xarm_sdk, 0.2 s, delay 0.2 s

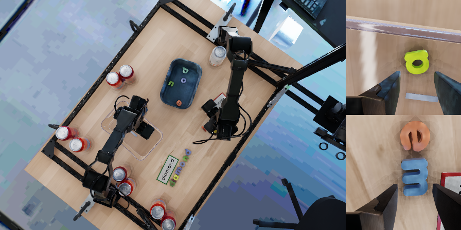R -201 -112 22, 0 4 -100, 98 -22 -1, 32. L 94 132 34, 0 2 -100, -100 -5 0, 31. Camera -89 99 1218, 6 -9 -99, -81 -59 1
right.set_servo_cartesian([-201.0, -111.9, 21.8, -179.7, -2.5, 77.3])
right.set_gripper_position(338)
left.set_servo_cartesian([93.7, 132.1, 33.6, 179.8, 1.0, -87.1])
left.set_gripper_position(331)

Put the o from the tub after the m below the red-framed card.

right.set_servo_cartesian([-143.0, -128.9, 113.5, -180.1, -2.1, 77.9])
right.set_gripper_position(334)
left.set_servo_cartesian([93.7, 132.1, 33.6, 179.8, 1.1, -87.1])
left.set_gripper_position(325)
